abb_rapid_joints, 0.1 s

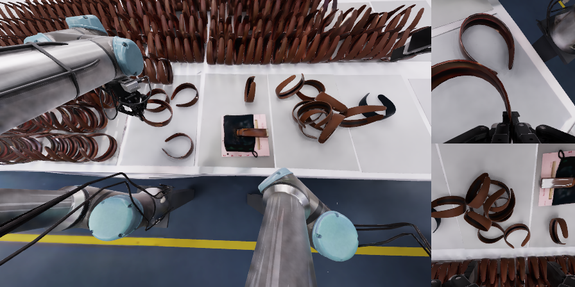R joints 45 -126 110 -95 -71 -41, 374 -368 431, 48 -1 -88, 1 100 0, 87. L joints 84 -85 114 -94 -97 -62, 366 365 132, -43 -8 -90, -78 53 32, 5. Camera 107 6 644, 29 5 -95, 7 -100 -3
T_ROB_R: MoveAbsJ [44.5,-126.4,110.5,-95.3,-70.8,-41.3], vmax, fine, tool0;
T_ROB_R: g_MoveTo 87.2;
T_ROB_L: MoveAbsJ [84.5,-84.9,114.0,-93.9,-97.1,-62.5], vmax, fine, tool0;
T_ROB_L: g_MoveTo 5.1;

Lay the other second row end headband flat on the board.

T_ROB_L: MoveAbsJ [87.6,-82.7,114.9,-97.5,-105.7,-47.2], vmax, fine, tool0;
T_ROB_L: g_MoveTo 0.5;
